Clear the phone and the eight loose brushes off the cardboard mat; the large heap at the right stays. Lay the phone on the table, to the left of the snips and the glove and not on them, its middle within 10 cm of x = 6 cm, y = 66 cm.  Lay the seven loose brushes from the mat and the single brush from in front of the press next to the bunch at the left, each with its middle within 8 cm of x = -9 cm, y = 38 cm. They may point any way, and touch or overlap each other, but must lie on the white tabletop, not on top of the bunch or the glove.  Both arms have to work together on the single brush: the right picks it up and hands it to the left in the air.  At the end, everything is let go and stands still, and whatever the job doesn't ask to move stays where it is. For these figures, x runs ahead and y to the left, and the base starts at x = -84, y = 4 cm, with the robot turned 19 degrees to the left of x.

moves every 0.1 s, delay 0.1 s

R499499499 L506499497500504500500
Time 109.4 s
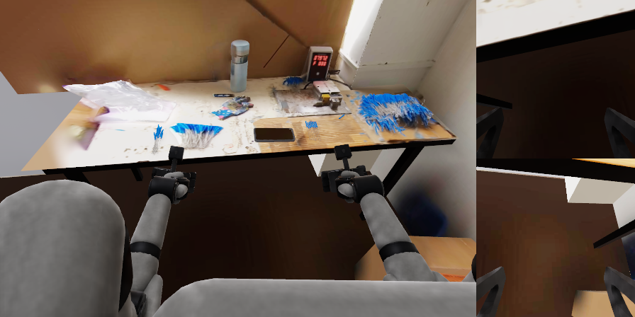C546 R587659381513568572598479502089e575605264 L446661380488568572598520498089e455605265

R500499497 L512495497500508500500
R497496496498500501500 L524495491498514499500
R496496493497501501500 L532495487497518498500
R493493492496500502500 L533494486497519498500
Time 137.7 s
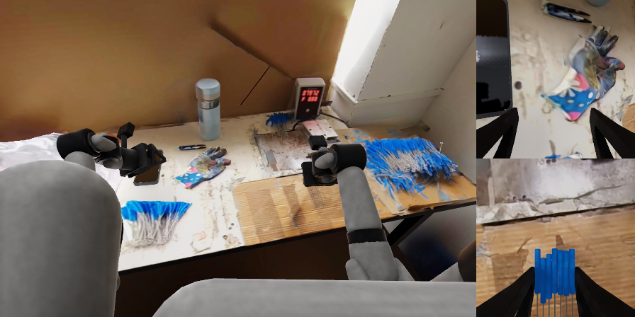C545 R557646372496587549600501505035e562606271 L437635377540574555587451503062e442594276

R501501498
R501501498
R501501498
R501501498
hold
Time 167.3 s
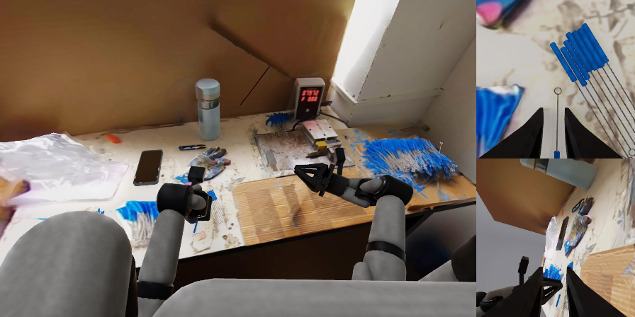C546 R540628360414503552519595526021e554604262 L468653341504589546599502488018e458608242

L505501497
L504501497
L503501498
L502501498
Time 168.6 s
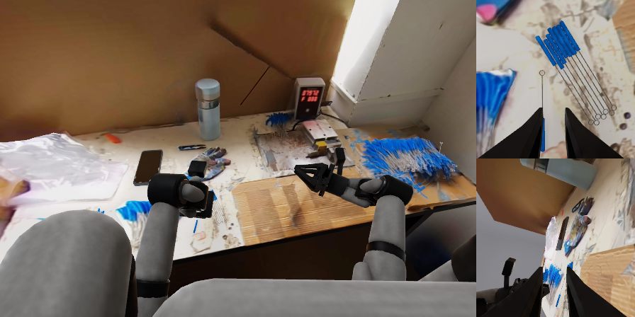C546 R540629361415503552519595526021e554604262 L471641337508590543599498486019e457608243

Re501492500 L493482501501498502500e495491501
L494493500
L493497502
L495497501
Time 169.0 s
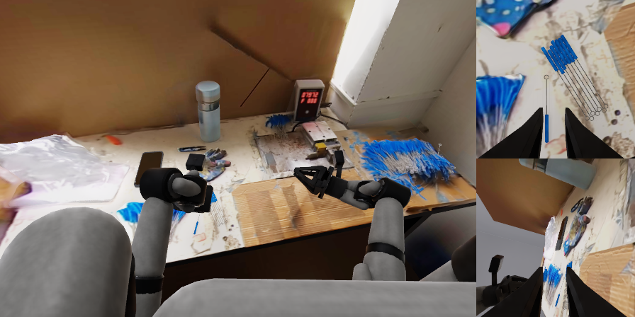C545 R541633368415503553519595525021e555606269 L471640346508589545599499485019e456609253

L495497501
L495497502
L496497502
L497498501
hold
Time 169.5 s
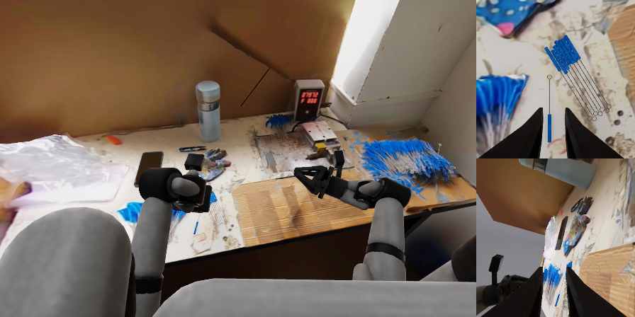C545 R541633368415503553519595525021e555606269 L470640346507589545599499486019e456609253

hold
hold
hold
hold
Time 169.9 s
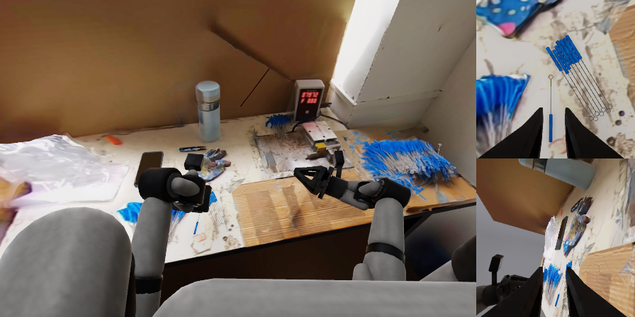C545 R541633368415503553519595525021e555606269 L470640346507589545599500486019e456609253

hold
hold
hold
hold
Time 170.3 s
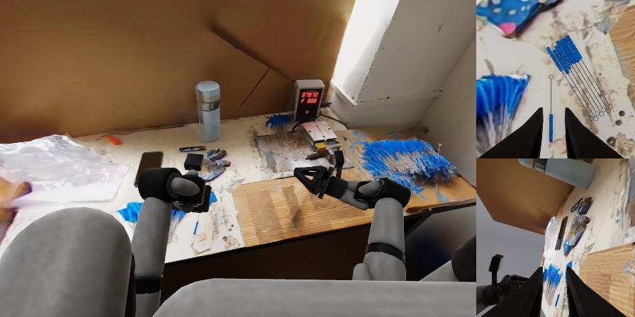C545 R541633368415503553519595526021e555606269 L470640346506589545599500486019e456609253

hold
hold
hold
hold
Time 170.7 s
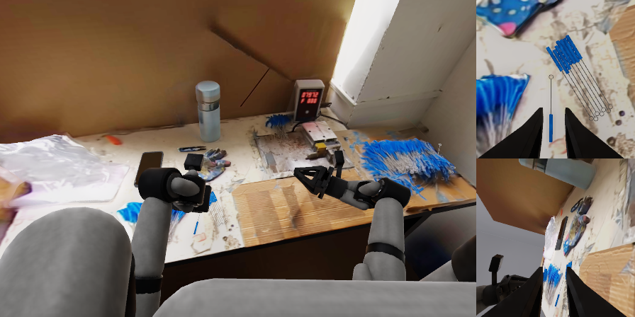C545 R541633368415503553519595526021e555606269 L470640346506589545599500486019e456609253

done
